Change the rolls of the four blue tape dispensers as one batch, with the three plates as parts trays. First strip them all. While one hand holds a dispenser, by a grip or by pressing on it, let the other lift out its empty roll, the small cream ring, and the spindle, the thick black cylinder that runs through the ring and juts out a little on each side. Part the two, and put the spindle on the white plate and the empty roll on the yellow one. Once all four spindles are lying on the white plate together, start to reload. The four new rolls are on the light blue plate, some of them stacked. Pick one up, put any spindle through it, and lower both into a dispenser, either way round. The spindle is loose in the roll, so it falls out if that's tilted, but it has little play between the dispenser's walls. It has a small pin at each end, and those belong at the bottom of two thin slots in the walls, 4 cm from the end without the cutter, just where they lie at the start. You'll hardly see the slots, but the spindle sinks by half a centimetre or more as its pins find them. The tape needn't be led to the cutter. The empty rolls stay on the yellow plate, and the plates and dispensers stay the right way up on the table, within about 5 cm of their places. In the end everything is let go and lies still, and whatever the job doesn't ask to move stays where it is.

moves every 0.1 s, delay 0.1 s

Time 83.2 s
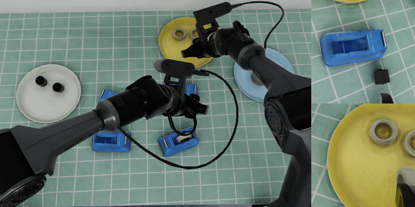C569 R531697371480583552593501535011 L522684321536589529592472474043

R502495507503501501490 L506519499481486509500
R502495506 L505520499481486509500
R501497504 L504520499481485510500
R501498503 L503522500487492507500
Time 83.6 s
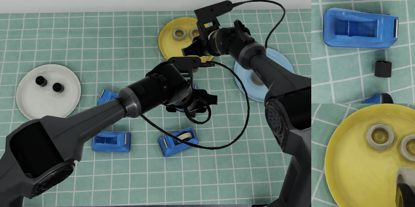C569 R532696373480582554594500535011 L525689322524596516597476495043

L502523501493498505500
L502523502497502503500
L502520502499504502500
L502516502499504501500
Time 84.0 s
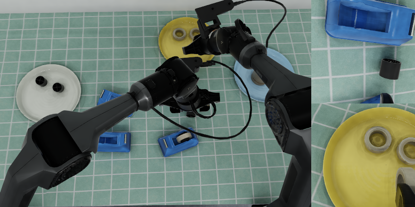C569 R532695373480582554594500534011 L526695322520597510598480499043

L502514503500504500500
L503513503500503500500
L503513504501503500500
L503513503501503500500
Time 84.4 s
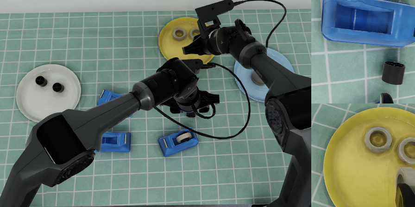C569 R532695373480582554594501534011 L526698322521597509598480497043

L502510503
L501508502
L500507501
L499507501
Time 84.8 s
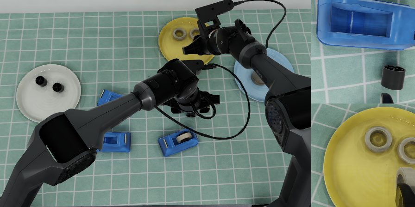C569 R532695373480582554594501535011 L527699323521597510598479496043

L499507501
L499507500
L499506500
L499504499
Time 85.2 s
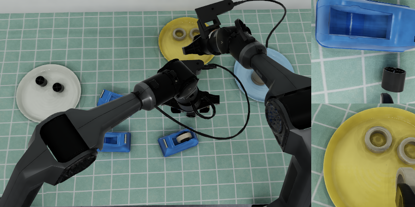C569 R532695373480582554594501535011 L527699323522597510598479495043

L499503499
L499502499
hold
hold
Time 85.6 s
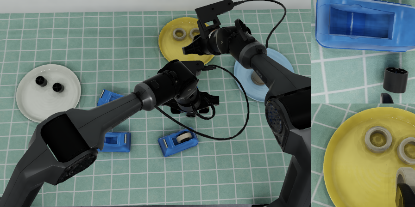C569 R532695373480582554594501535011 L527700323521597509598479495043

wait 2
R500503500497500503490 L500504501500501501500
R501505500495500506490 L501509502500502501500
R501509499492500512490 L502515504500504500500
R501511498490499516490 L503517507500505500500
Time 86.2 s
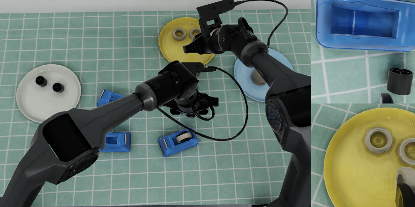C569 R533697374473582550594510534011 L527704323520598508598481492043

R501512498490498519490 L504516507501505499500
R500511497491498521490 L504514506501504499500
R499510497493498521490 L505509505501503498500
R498509498495498521490 L505506504501503499500
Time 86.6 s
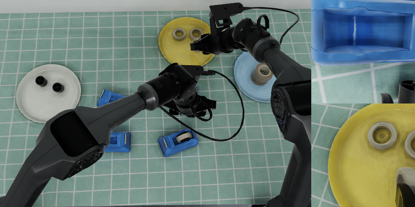C569 R534700374457579543590531531011 L527710324520598507597481488043

R497509498497499516490 L504505503
R497511497498499511490 L504504503
R496508495498498506490 L504500503
R496506494498498503490 L504498503
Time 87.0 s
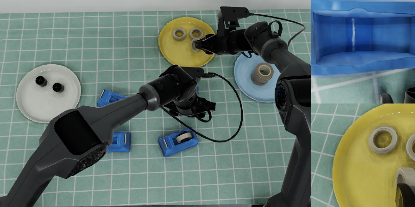C569 R534702376447573544585544530011 L527712325520598506597481486043

R497504493498498502522 L504496503501500498490
R497503493498499501522 L504496503501500498490
R498504493497499501516 L503496503501500498495
R498504493497499501500 L503496502
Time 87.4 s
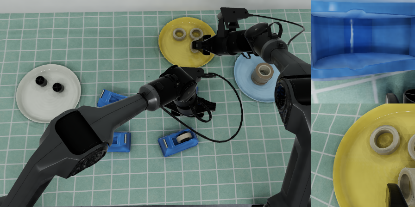C569 R534703375446572543584544531031 L528712325520598507597481486033

R498502495 L502497502
R499502496 L502497502
R499501498 L501497501
R502494497 L501498501500500500488
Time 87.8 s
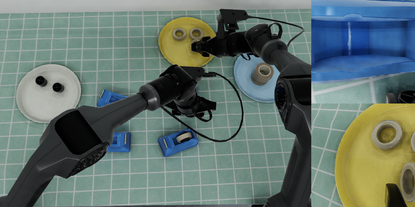C569 R533703374445573542584545531032 L528712325521597507597480486033

R504487496 L500499500500500500488
R504480497 L499490499500501501495
R504473498 L498483497
R502468497503497498500 L490473498501500498500
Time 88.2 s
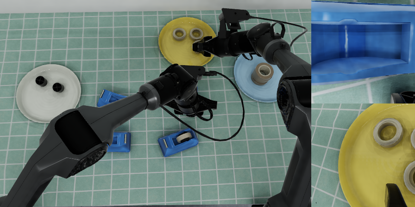C569 R534700373445573540584547529032 L528710325521597507597480486025

R501464496505495497500 L482466500503498493500
R499469489506490494500 L471471503504496491500
R498475482507486492500 L464480504505495491500
R498483482506487493500 L469489504504495494500
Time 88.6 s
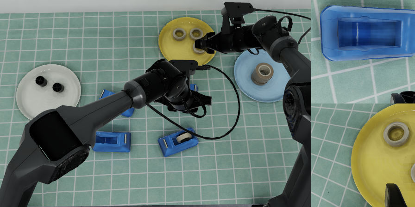C569 R534690369445574539583542538032 L521700326529595512595472488025

R497489478506485492500 L467492504505494494500
R496492475505484492500 L464492503506494494500
R496492476505484492500 L465493503506494494500
R495492476505483492490 L464494504507493494500
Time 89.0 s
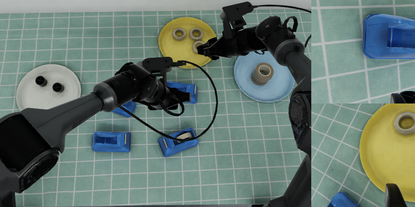C569 R535688362445576534579534551032 L509697327534592519594467493025

R495493475506483492490 L461495505508492494500
R496494476505484493495 L463496503508492495500
R496494475505483493500 L462496504509491496500
R496494474505482493500 L460496504510491496500
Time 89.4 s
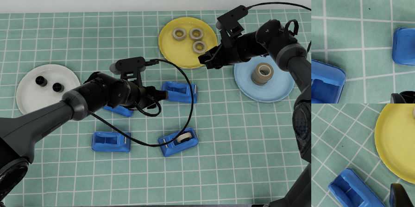C569 R534687354445579528571527565023 L496695328537588531592462498025

R496494476505484493500 L463497504510491497500
R496494475505483493500 L462498504510491497500
R497495474505482493500 L460498505511490498500
R497495477505483494500 L465499504510492499500
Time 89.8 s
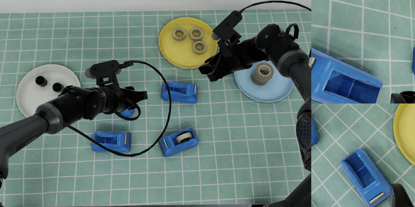C569 R534685346446581521560520577023 L484694330536582544591458504025

R497496476505483493500 L464499504511491500500
R496496475505481493500 L460499504512490501500
R497496478504484494500 L466499503510491501500
R497496477504483494500 L464500504510491502500
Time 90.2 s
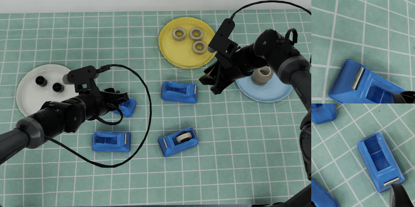C569 R533684337448584514545513588023 L470693332530575559590457509025

R497496475505481494500 L461500504511490503500
R497497479504483495500 L467500502509491503500
R498497478504482494500 L464501503510490504500
R498497475504481494500 L460501503511489506500
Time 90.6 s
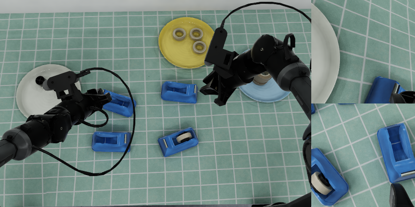C569 R533683330451587507529508595023 L459693333520569570590459514025

R498497479504484495500 L467501502509491505500
R498498478504483495500 L464501502508491507500
R497498476504481495500 L461502503509490508500
R498498480503484496500 L467503502507492507500
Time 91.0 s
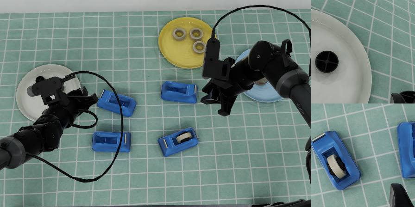C569 R533683323454589502514505599023 L449693334509563577591464519025

R498498479503482495500 L465503502507491508500
R498498476504480495500 L461505501507490510500
R498498481504484496500 L469506500505492509500
R498498480503482496500 L467507500504491511500
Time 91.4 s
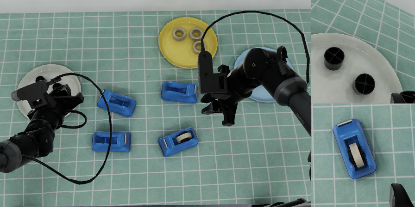C569 R532683316458591496494502600023 L437693336494556583592470526025

R498499477503480495500 L462509500504490513500
R498500473503476495500 L456511500503488516500
R498501474503477495500 L458512500502489516500
R499501482502482496500 L470509499501492512500
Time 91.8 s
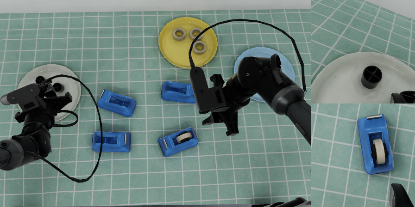C569 R532683309463592489474501597023 L426695337478551583592482535025

R495507491502490498500 L479510498500495509500
R493512497501495500500 L485510497499497508500
R491515500502497500500 L487511497498497507500
R491515503502498501500 L489510497498498506500
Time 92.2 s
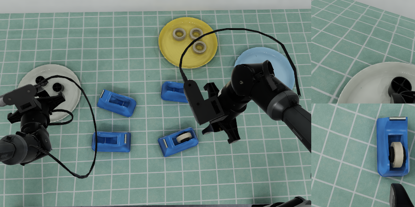C569 R531685306466593486466502594023 L420698337470548582591490540025

R491512503 L491508497498498505500
R491510503 L493507497499499504500
R491509502 L493506497499499504500
R492509502 L494506497499499504500
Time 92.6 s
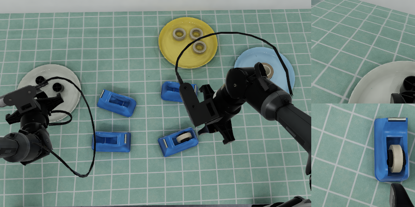C569 R529689306466593487466501594023 L418699337466547581591494541025

R492509502 L494506497499499504500
R493508502 L495506497499499503500
R495505501 L496505497
R496503501 L497503497
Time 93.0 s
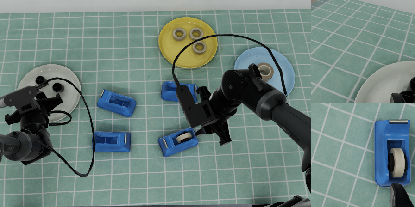C569 R528691307466593487466501594023 L417700337464547581591496542025

R496502501 L498503497
R496502501 L498503497
R497502501 L498503497
R497501501 L499503497
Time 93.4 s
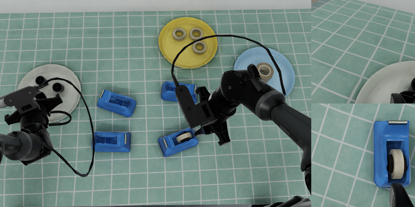C569 R527691306466593487465501594023 L417700337464547581591497542025

R498501501 L499502498
hold
hold
hold
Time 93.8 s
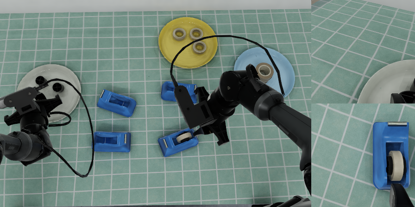C569 R527691307465593487465500594023 L416701337464547581591497542025

hold
L501507500
L502514500501501501500
L502516501
L503514502
L504510502
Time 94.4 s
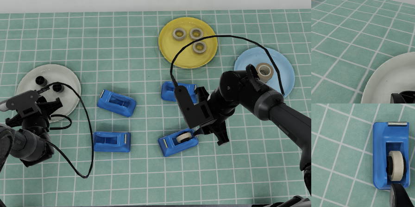C569 R527691307465593487465500594023 L415706336462546580590499543025

L504509502
L504505502
L504502502
L504500502501500499517
